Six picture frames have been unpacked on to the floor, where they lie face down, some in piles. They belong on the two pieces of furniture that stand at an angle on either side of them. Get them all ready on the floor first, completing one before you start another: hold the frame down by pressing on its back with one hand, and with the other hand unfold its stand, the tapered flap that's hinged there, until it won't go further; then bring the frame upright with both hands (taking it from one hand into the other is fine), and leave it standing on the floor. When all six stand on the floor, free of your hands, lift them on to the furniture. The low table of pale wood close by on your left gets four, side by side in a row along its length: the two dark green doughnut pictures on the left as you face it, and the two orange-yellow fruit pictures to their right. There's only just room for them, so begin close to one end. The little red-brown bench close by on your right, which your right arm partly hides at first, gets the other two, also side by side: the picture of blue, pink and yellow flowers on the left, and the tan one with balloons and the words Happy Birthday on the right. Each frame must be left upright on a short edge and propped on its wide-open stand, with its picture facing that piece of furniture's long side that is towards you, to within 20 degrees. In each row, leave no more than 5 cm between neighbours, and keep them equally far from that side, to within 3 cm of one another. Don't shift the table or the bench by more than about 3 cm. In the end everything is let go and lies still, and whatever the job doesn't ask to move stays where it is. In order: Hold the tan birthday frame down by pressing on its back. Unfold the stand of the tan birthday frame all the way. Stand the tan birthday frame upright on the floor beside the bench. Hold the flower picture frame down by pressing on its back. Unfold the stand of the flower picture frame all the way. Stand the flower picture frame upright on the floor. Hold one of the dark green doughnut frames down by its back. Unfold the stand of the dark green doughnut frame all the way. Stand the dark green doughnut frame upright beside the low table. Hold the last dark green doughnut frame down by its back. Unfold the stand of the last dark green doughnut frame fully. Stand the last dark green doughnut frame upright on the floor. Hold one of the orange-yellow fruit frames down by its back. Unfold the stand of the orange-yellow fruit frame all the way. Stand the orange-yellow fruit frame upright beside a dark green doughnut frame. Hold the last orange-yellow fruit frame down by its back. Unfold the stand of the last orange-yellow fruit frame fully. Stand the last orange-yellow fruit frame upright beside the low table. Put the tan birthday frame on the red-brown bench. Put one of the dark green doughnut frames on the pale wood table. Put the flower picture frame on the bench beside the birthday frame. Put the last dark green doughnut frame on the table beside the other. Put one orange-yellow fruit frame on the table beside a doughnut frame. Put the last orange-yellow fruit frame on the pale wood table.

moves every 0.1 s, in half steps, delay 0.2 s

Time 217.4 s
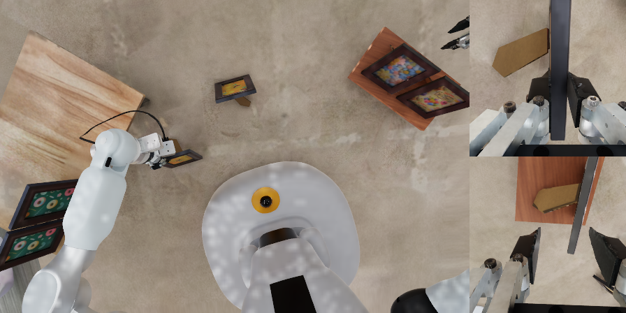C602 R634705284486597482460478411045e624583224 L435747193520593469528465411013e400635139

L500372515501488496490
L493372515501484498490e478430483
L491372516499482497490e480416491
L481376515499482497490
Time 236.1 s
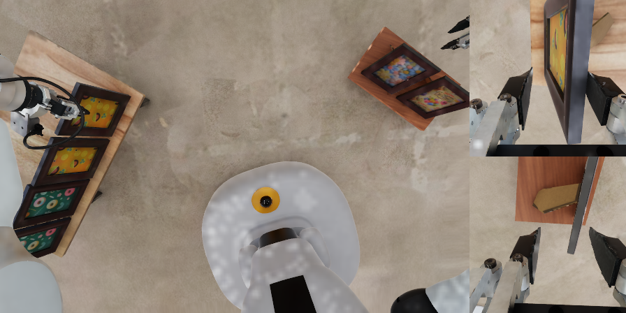C602 R634705284486597482460478411045e624583224 L398680240510598481414518548044e429569184

L474432521
L472416521
L476420511509500505500
L480430504515500505500e489440457
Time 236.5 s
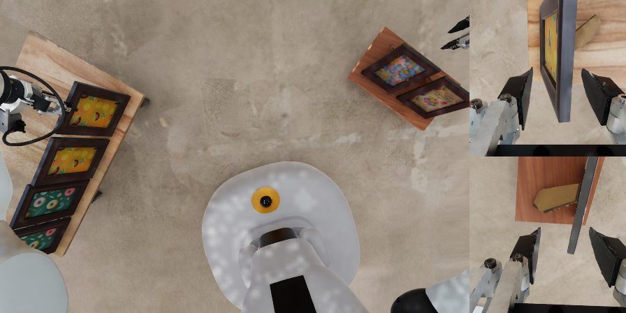C602 R634705284486597482460478411045e624583224 L394672243511597480415519548044e430569184

L495448484518500502500
L502466475523502501500
L510478476517502499500
L510486482513502500500
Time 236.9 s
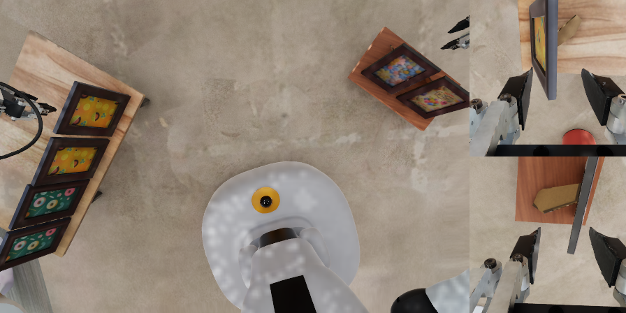C602 R634705284486597482460478411045e624583224 L390660242507599492414510550044e428559176

L508494494506502500500
L504494499
L501496503
L499496502
